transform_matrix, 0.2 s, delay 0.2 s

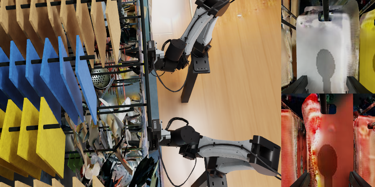R 345 -77 785, 93 -1 37, -1 -100 0, 43. L 349 213 784, 93 -1 36, -1 -100 -1, 43. Camera 327 534 1895, -2 -39 -92, -100 6 0
right matrix: -0.375 -0.013 0.927 0.345 0.005 -1.000 -0.012 -0.077 0.927 0.001 0.375 0.785; gripper: 0.043
left matrix: -0.364 -0.010 0.931 0.349 -0.001 -1.000 -0.011 0.213 0.932 -0.005 0.364 0.784; gripper: 0.043

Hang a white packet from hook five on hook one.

right matrix: -0.370 -0.009 0.929 0.359 0.005 -1.000 -0.008 -0.074 0.929 0.002 0.371 0.781; gripper: 0.000
left matrix: -0.363 -0.010 0.932 0.353 -0.001 -1.000 -0.011 0.212 0.932 -0.005 0.363 0.783; gripper: 0.000
